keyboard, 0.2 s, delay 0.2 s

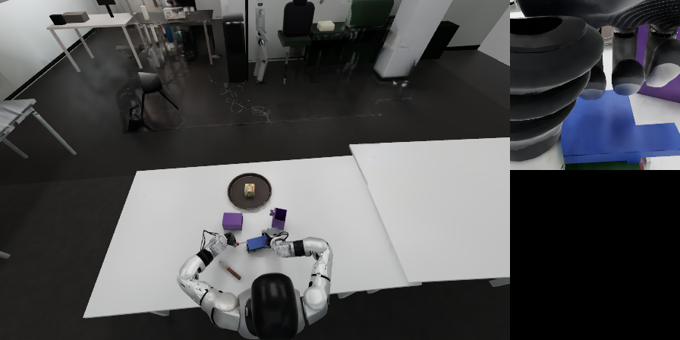R 35 1010 383, -24 96 -12, 22 -7 -97, 51, tips -10 -71 134, -11 -135 132, 4 -79 86, 19 -84 84, 33 -87 74. L -115 1024 372, 58 76 -28, -24 50 83, 13, tips -10 83 132, -12 109 132, -1 79 85, 14 83 83, 28 83 77. Camera 1062, -1 77 64, 100 2 0

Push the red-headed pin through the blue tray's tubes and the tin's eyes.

R> a1 w1 x46 L> d1 x13
